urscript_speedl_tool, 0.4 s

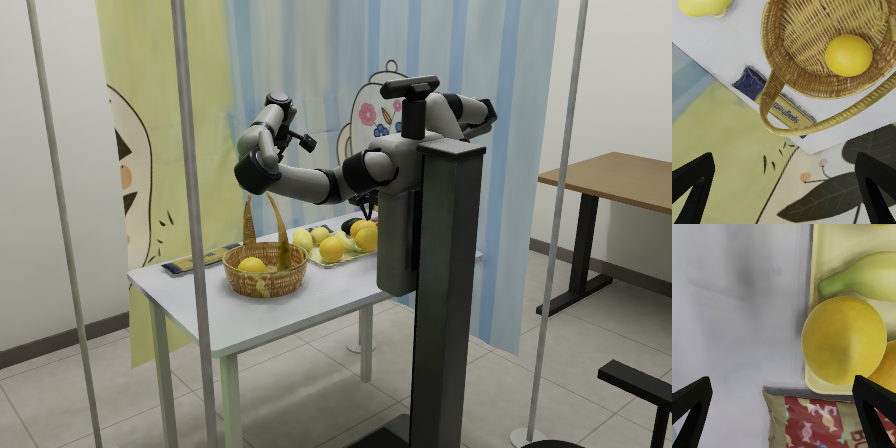R 134 696 1939, 3 100 -3, -63 4 77, 89. L -179 462 1766, -21 94 26, -15 23 -96, 89. Camera 826, 0 34 94, 100 0 0

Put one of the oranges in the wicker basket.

speedl(in_tool([-0.013, 0.083, 0.003, -0.06, 0.01, -0.17]), a=5) # right
rq_move(2) # right
speedl(in_tool([-0.031, 0.004, -0.066, 0.00, 0.00, 0.00]), a=5) # left
rq_move(2) # left
